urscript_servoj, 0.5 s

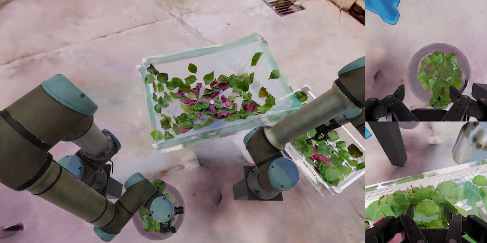R joints 21 -57 111 -113 -87 6, 289 -740 324, -13 50 -86, 97 26 1, 63. L joints -40 -79 140 -151 -90 -134, -131 41 372, 0 0 -100, -8 100 0, 85. Camera -164 -12 1363, 45 -1 -89, 1 -100 2
servoj([0.3707, -0.9984, 1.9288, -1.9737, -1.5206, 0.1073]) # right
rq_move(72) # right
servoj([-0.6920, -1.3864, 2.4476, -2.6415, -1.5676, -2.3352]) # left
rq_move(7) # left

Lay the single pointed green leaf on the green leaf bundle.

servoj([0.4376, -1.0503, 1.9306, -2.0231, -1.5400, 0.1179]) # right
rq_move(40) # right
